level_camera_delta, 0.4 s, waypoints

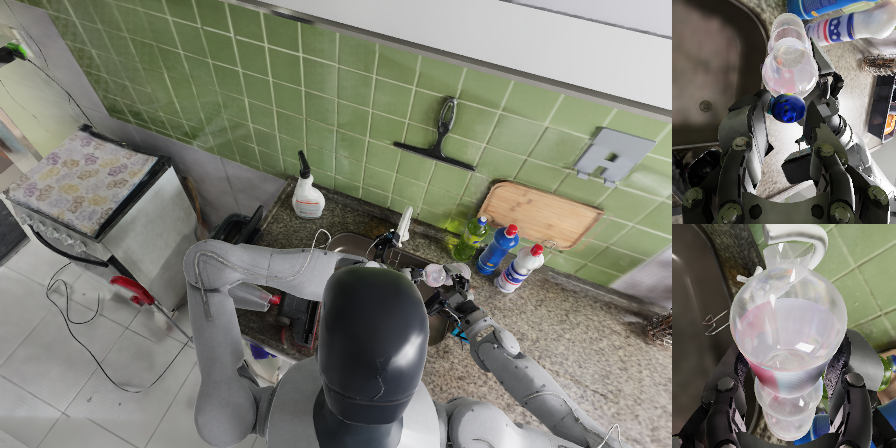R 313 1000 489, -43 7 90, 53 -78 32, 67. L 237 933 447, 70 62 36, 69 -71 -13, 27. Camera 1296, 1 84 55, 100 -2 0

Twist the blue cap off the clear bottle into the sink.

R500500500500500500460 L421610555479487547473
